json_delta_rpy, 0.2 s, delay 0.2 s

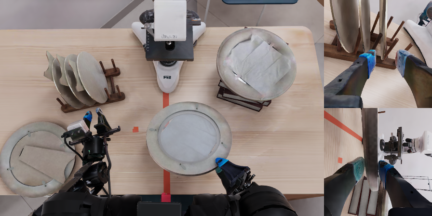R 149 -137 165, 73 64 -25, 29 4 96, 19. L 317 211 118, 97 11 -20, 18 -92 35, 26. Camera 7 3 998, 34 1 -94, -2 -100 -1

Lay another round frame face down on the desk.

{"right": {"position": {"x": -1.8, "y": 0.2, "z": -10.0}, "rotation": {"roll": -3.2, "pitch": 0.9, "yaw": -0.4}, "grip": 0.00}, "left": {"grip": 0.26}}
